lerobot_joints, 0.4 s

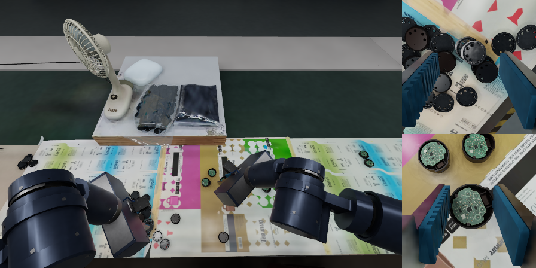R joints 157 -107 6 49 55 -61 -155, 513 14 53, 31 31 -90, 70 -72 -1, 29. L joints -114 -90 135 -114 -22 122 -2, 391 249 88, 8 -11 -99, -82 -58 0, 43. Camera 291 95 610, 59 -1 -81, -1 -100 1
{"right_j1.pos": 157.3, "right_j2.pos": -107.1, "right_j3.pos": 6.4, "right_j4.pos": 49.3, "right_j5.pos": 55.0, "right_j6.pos": -61.3, "right_j7.pos": -155.0, "right_grip.pos": 32, "left_j1.pos": -114.5, "left_j2.pos": -90.3, "left_j3.pos": 135.2, "left_j4.pos": -114.0, "left_j5.pos": -21.9, "left_j6.pos": 121.8, "left_j7.pos": -2.1, "left_grip.pos": 47}

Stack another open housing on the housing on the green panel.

{"right_j1.pos": 152.6, "right_j2.pos": -87.8, "right_j3.pos": 10.3, "right_j4.pos": 77.0, "right_j5.pos": 46.7, "right_j6.pos": -70.0, "right_j7.pos": -144.5, "right_grip.pos": 26, "left_j1.pos": -114.5, "left_j2.pos": -90.3, "left_j3.pos": 135.2, "left_j4.pos": -114.0, "left_j5.pos": -21.9, "left_j6.pos": 121.8, "left_j7.pos": -2.1, "left_grip.pos": 46}
